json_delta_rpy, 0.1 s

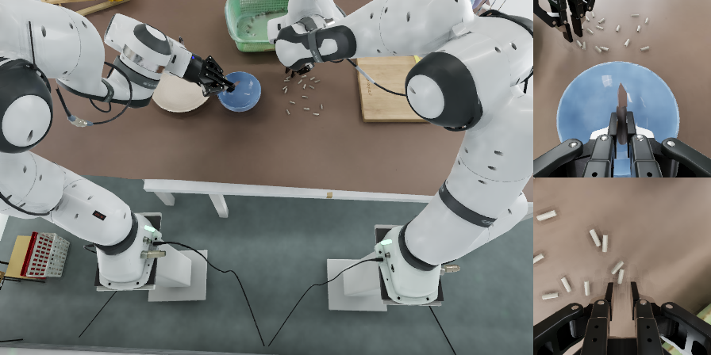R 525 -52 23, 6 8 -100, 61 79 10, 21. L 416 131 78, 5 -74 -67, -99 -10 3, 11. Camera -199 -11 923, 37 2 -93, 5 -100 0

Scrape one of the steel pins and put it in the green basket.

{"right": {"position": {"x": -0.1, "y": -0.9, "z": -2.7}, "grip": 0.23}, "left": {"grip": 0.00}}
